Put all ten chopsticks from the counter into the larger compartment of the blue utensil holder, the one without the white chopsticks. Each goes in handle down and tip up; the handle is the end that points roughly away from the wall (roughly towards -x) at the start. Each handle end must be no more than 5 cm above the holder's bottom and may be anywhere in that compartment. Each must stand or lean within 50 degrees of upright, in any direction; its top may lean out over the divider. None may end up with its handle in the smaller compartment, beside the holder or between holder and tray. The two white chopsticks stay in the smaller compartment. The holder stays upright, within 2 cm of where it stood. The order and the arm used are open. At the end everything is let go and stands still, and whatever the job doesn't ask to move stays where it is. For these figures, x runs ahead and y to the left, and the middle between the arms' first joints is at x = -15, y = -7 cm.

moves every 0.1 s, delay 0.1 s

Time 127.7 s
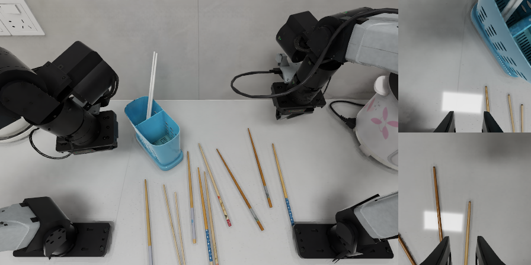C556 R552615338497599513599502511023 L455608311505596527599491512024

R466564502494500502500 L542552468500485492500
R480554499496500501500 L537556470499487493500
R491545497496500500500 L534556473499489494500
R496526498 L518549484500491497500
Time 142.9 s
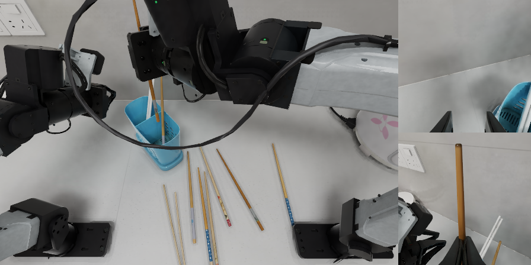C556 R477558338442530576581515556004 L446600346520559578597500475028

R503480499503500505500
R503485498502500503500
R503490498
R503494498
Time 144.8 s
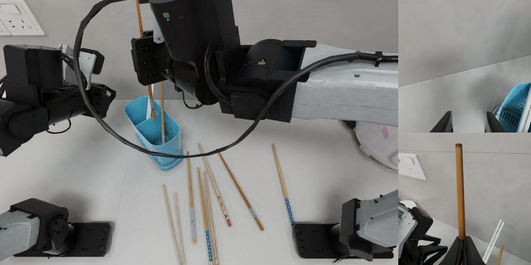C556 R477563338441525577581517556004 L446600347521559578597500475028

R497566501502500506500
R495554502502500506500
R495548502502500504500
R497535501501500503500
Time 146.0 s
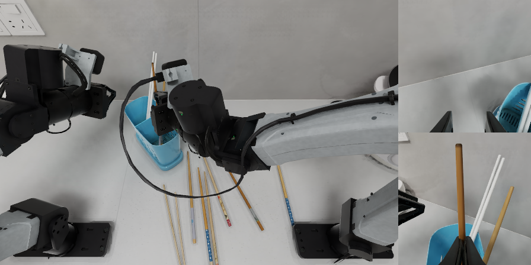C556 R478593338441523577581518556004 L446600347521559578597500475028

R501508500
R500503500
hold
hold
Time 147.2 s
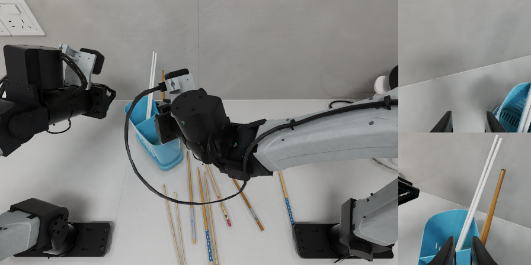C556 R480597335442528577582516555016 L446600347521559578597500475028

R539521453478506493500
R540537453471506491500
R539553457465508486500
R540561458462509483500
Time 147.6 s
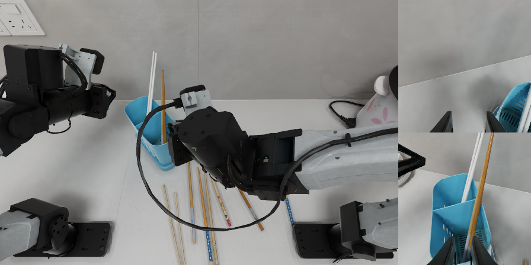C556 R489600320445544571583523550016 L446600347521559578597500475028

R537558460461510480500
R532549462461511479500
R526546465461512476500
R525548465461513474500
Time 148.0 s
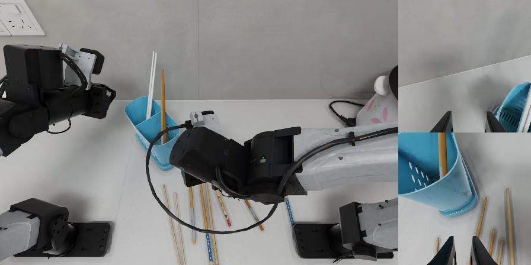C556 R497616310461574555591522534016 L446600347521559578597500475028

R522552469464513475500
R520554472466512478500
R518548483476509483500
R516541491485506488500
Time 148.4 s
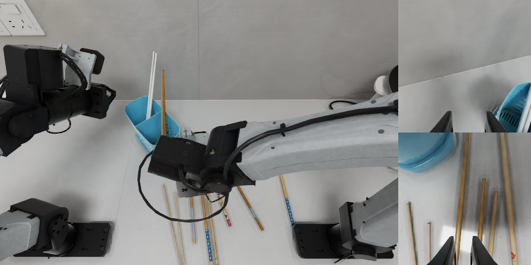C556 R500632303485594530598509520016 L446600347521559578597500475028

R511522495492504494500
R507509497496502497500
R507503498497502497500
R509503498497502497500
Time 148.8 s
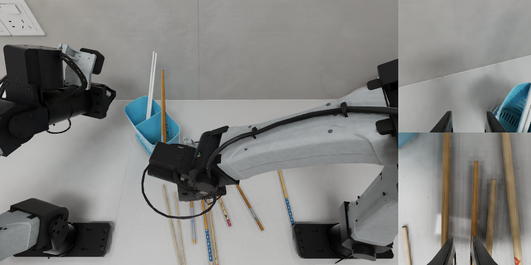C556 R501639301491597523598505517016 L446600347521559578597500475028

R509503498497502496500
R510503498497502496500
R510502498498502496500
R507502499498501497500
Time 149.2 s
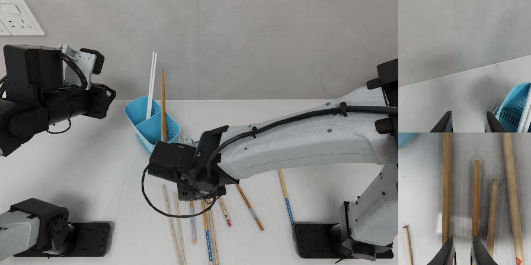C556 R501640301491597522599506516016 L446600347521559578597500475028

R506501499
R503501499
hold
hold
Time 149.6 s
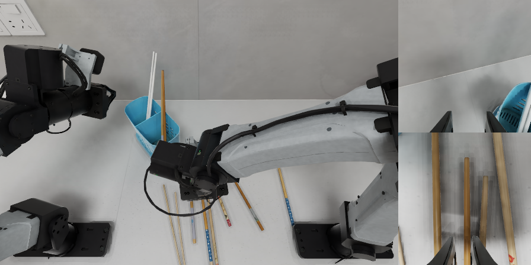C556 R502640301493598521599504515016 L446600347521559578597500475028

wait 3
R499501501
R500503502500500499500
R500506502
R500508502500500498500
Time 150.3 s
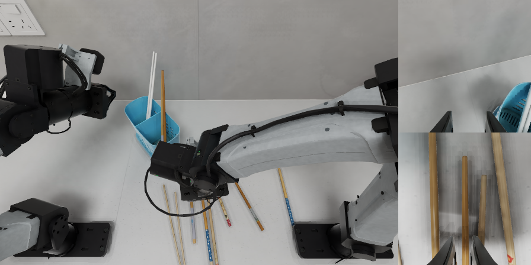C556 R503641301494598520599503515016 L446600347521559578597500475028

R499508502500500498500
R498507502500500498500
R496506503
R493504504500500499500
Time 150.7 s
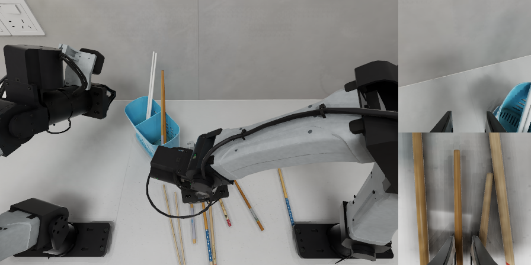C556 R504644301499598519599499515016 L446600347521559578597500475028

R493503503
R495503503
R496504503
R496504503
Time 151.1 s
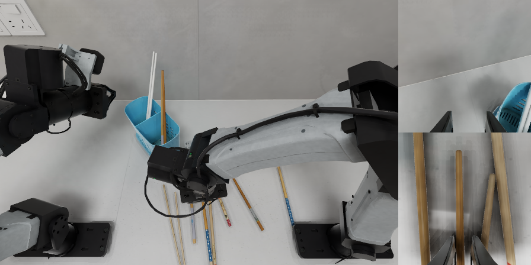C556 R504644301501598519599497515016 L446600347521559578597500475028

R496504503
R496504503
R496503502
R496503502
R496503503
R496503503
R496503502
R496503502
R496504503
R496503503501500502495
R496502502501500502495
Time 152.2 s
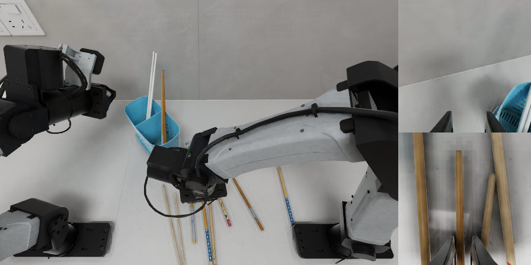C556 R504644301501598518599496515015 L446600347521559578597500475028

R497502503501500501495
R499502503501500501495
R499502503501500501495
R501502503501501500495
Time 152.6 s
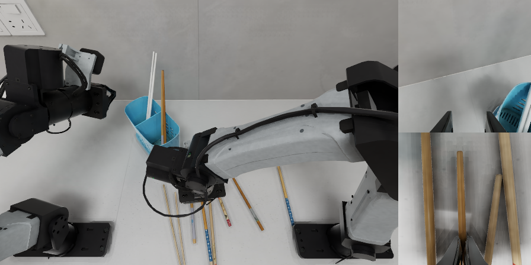C556 R503644301499598518599498515006 L446600347521559578597500475028

R506488503502500497495
R511474504503500495500
R506447510510498500500
R500421516518495506507
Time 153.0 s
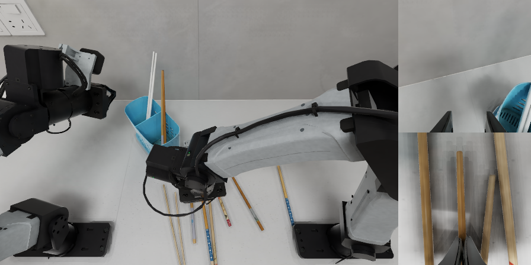C556 R503643301501598519599496514004 L446600347521559578597500475028

R490400522527491517500
R483390526533489524500
R483395526537488526500
R483401527539488526500
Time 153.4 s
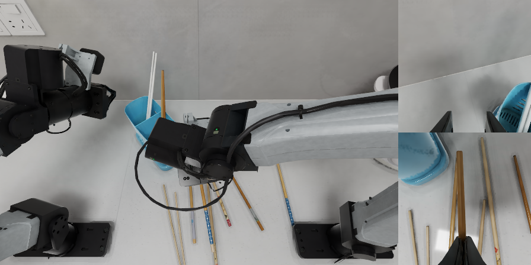C556 R501617307483590539597509521005 L446600347521559578597500475028

R483406529541490525500
R483409530542492524500
R479407532542494523500
R477404533542495522500
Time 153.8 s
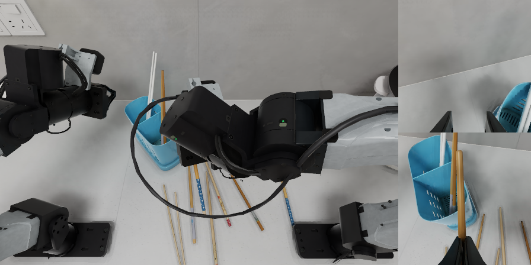C556 R496594315459565564591520537005 L446600347521559578597500475028

R472402535540495520500
R471402536539495519500
R470407539535496518500
R467411539532496517500
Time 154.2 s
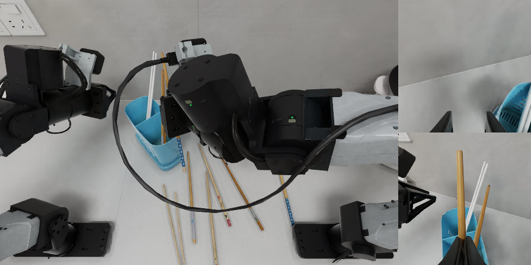C556 R487574326447533578585518550005 L446600347521559578597500475028

R470422533524497516500
R476432526518497515500
R486446512512497513500
R494458502508497510500
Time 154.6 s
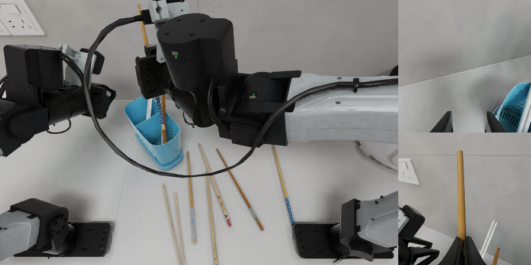C556 R478562338446514583584513553005 L446600347521559578597500475028

R498466496506496509500
R499469495505497508500
R499469495504497508500
R500471495504497508500
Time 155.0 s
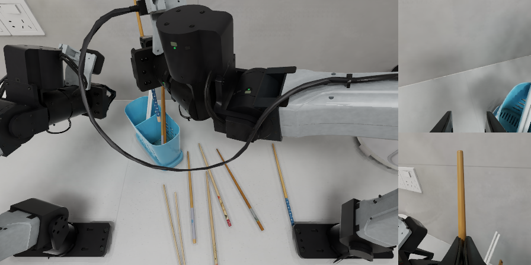C556 R477559339445511583583513554005 L446600347521559578597500475028

R500473495504498507500
R502479496503498506500
R503484497502499504500
R503488497501499503500
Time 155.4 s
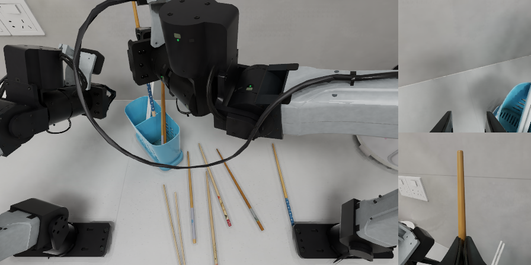C556 R476555339443506582582516556005 L446600347521559578597500475028

R502494498
hold
R499504500
R499505500
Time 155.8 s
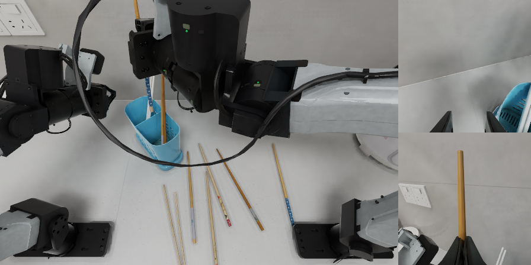C556 R477551338442503582581518556005 L446600347521559578597500475028

R499505500
R499505500
R499504501
R499504501
R499504501
R499504500
R499504500
R499512500500500501500
R500520501502500504500
R500546501502500504500
R499568500502500504500
R498577500501500503500
R498577500501500503500
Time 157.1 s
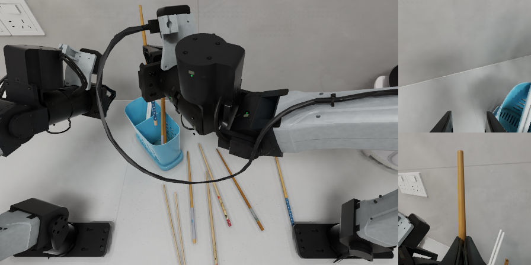C556 R477572338442505582581517556005 L446600347521559578597500475028

R500558500502500505500
R501541500502501506500
R501526500502500505500
R502520500501501503500
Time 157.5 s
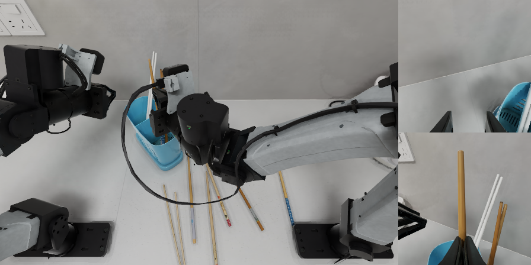C556 R477591338442507581581515556005 L446600347521559578597500475028

R503512500
R503508499
R503506500
R503507500
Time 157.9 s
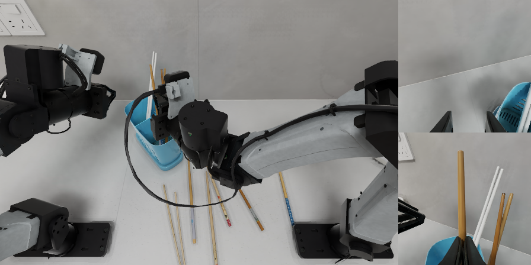C556 R477593339442505581581517556005 L446600347521559578597500475028

R503508500
R503509500
R503508500
R503505500
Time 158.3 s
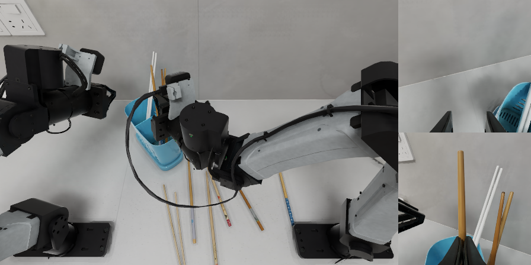C556 R477594338442505581581517556005 L446600347521559578597500475028

R502501500
hold
hold
hold
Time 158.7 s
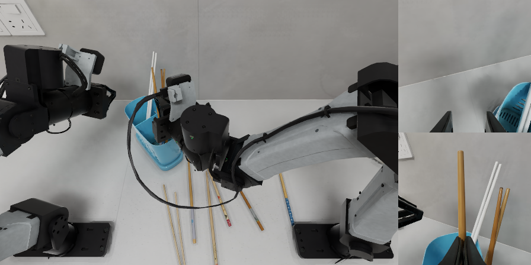C556 R477595338442505582581517556005 L446600347521559578597500475028

R501500500500500500527
R501500499500500500527
R510505490498501499517
R519508480496503497500
